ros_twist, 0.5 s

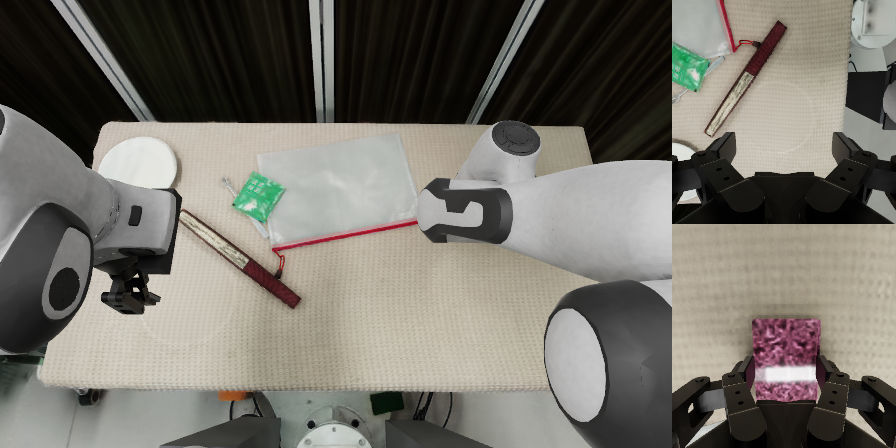R 526 -255 25, 1 0 -100, -100 1 -1, 54. L 333 251 298, 0 -3 -100, -100 -1 0, 85. Camera 184 -1 864, 36 0 -93, 2 -100 0

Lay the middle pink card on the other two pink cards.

right_twist: {linear: {x: -0.001, y: 0.001, z: 0.005}, angular: {x: 0.02, y: 0.01, z: -0.01}}
right_gripper: {position: 0.085}
left_twist: {linear: {x: 0.000, y: 0.000, z: 0.000}, angular: {x: 0.00, y: 0.00, z: 0.00}}
left_gripper: {position: 0.085}
